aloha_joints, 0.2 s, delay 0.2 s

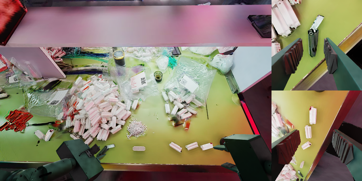R joints -90 97 93 -118 -2 105 82, 353 -226 125, 20 11 -97, -92 -31 -23, 55. L joints 5 62 68 -107 1 33 -121, 362 253 43, 26 -26 -93, -69 -72 1, 35. Camera 324 83 658, 50 2 -87, 2 -100 -2
[0.092, 1.085, 1.182, -1.875, 0.009, 0.579, -2.106, 0.43, -1.570, 1.694, 1.625, -2.063, -0.040, 1.826, 1.426, 0.69]

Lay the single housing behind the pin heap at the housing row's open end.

[0.059, 1.095, 1.183, -1.890, -0.030, 0.585, -2.104, 0.43, -1.570, 1.694, 1.625, -2.063, -0.040, 1.826, 1.426, 0.69]
